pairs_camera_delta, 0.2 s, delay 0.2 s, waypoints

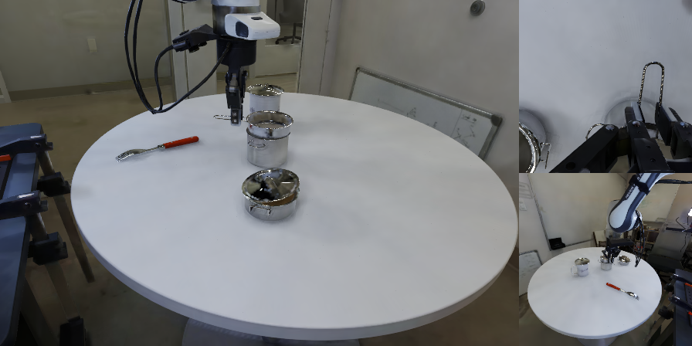R -48 -116 713, -4 86 51, 8 -51 86, 20. Camera 361, 3 -86 -51

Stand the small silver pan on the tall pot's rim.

position x=-7 y=-4 z=-5 rotation rx=+0.0 ry=-0.1 rz=+0.0 grip=-19
